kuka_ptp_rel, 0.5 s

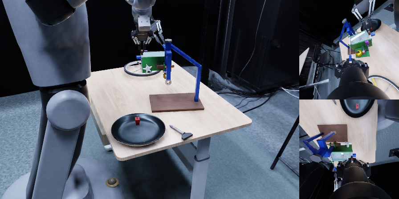R joints 58 75 -92 113 -60 28 -15, 365 149 241, 14 47 -87, -96 30 0, 10. L joints 110 34 -50 -93 -36 -28 26, 511 237 229, 28 -62 -74, -82 24 -51, 12. Camera -24 -905 628, 33 81 -49, 93 -38 -1

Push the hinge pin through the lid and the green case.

R: GRIP(0.0)
L: PTP_REL {A1 0.37, A2 -0.34, A3 -1.34, A4 -1.74, A5 0.28, A6 2.08, A7 -0.27}
L: GRIP(0.0)
